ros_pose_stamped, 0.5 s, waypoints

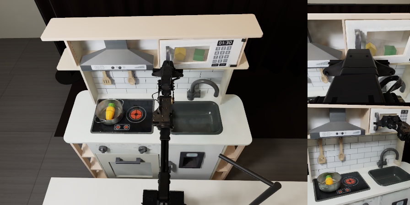R 353 -28 325, 99 -9 -7, -10 -100 0, 6. Camera -199 8 831, 62 2 -79, -1 -100 -4
pose: {position: {x: 0.3525, y: -0.0276, z: 0.3253}, orientation: {x: 0.730, y: -0.035, z: 0.681, w: 0.032}}
gripper: {position: 0.0057}

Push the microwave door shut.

pose: {position: {x: 0.3644, y: -0.0230, z: 0.3264}, orientation: {x: 0.731, y: -0.033, z: 0.681, w: 0.030}}
gripper: {position: 0.0054}
